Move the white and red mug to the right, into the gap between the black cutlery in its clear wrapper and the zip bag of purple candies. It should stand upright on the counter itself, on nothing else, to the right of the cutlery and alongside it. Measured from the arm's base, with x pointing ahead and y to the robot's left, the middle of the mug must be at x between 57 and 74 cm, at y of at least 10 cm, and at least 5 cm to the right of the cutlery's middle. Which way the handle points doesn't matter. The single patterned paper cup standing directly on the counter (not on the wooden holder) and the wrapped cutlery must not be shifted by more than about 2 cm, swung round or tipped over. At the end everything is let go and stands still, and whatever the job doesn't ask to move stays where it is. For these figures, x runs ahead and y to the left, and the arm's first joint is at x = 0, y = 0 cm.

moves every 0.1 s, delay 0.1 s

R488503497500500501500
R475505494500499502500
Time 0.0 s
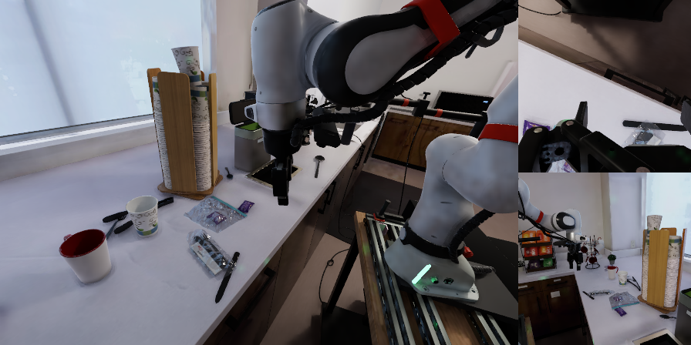C528 R522569351520598508480512403088e622462347

R461508491500498504500
R451510489500498505500
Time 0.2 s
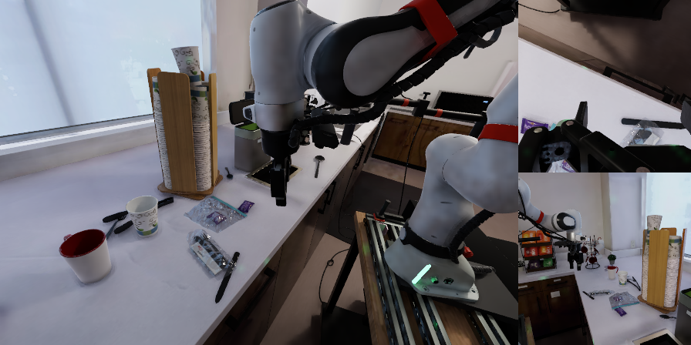C528 R520570350519598508481511402088e620462347

R446511489501498506500
R457509492501499504500
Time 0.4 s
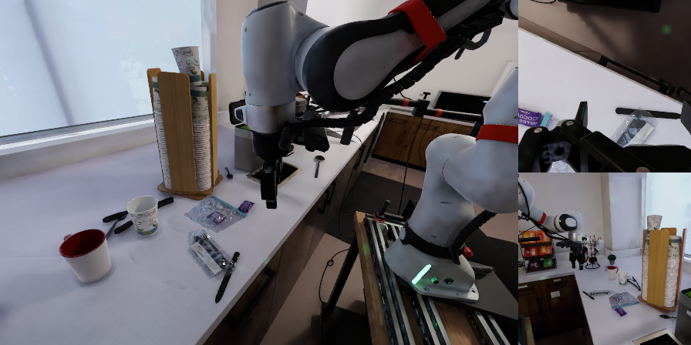C528 R514571349516598508482510402088e616462348

R456509491501499505500
R453508491501498506500
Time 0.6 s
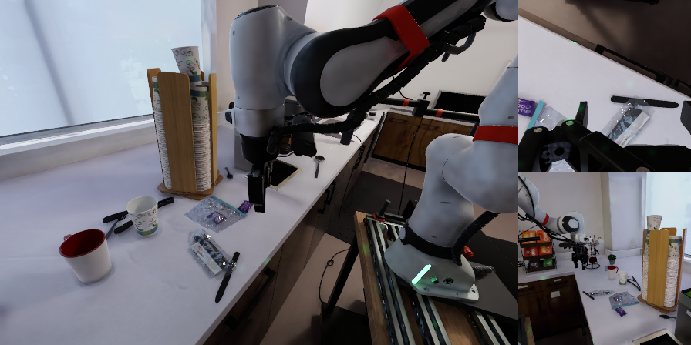C528 R508573347514599508483510402088e611463349

R448508489501498508500
R458506491501499506500
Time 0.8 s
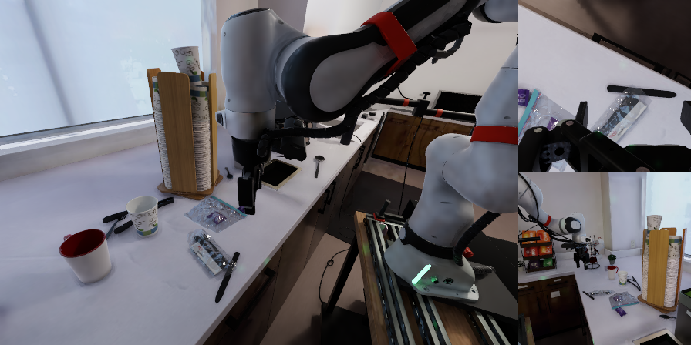C528 R502574346510599508484510402088e607463350

R456507490501499506491
R453508490501498507491
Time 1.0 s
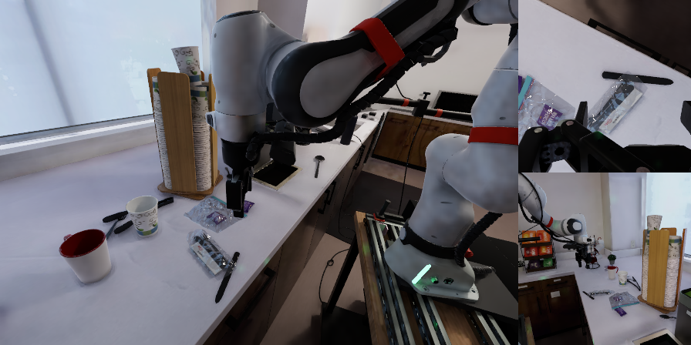C528 R496576345507599508485509402088e603464351

R447509489501497509492
R458507490501498507500
